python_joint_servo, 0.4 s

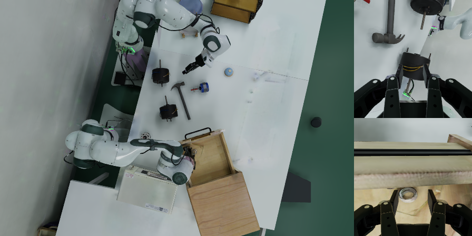R joints 21 6 -22 -105 22 118 138, 627 -312 241, 17 30 -94, -56 81 16, 48. L joints -2 23 -5 -101 -37 80 49, 462 195 148, -61 -58 -54, -36 -40 84, 39. Camera 503 -193 1554, -1 5 -100, 97 25 0
right.servo_j([0.368, 0.099, -0.391, -1.832, 0.389, 2.058, 2.410])
right.gripper.move(0.048)
left.servo_j([-0.029, 0.399, -0.088, -1.771, -0.654, 1.391, 0.858])
left.gripper.move(0.039)

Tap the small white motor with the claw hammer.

right.servo_j([0.364, 0.084, -0.394, -1.729, 0.363, 1.944, 2.452])
left.gripper.move(0.040)
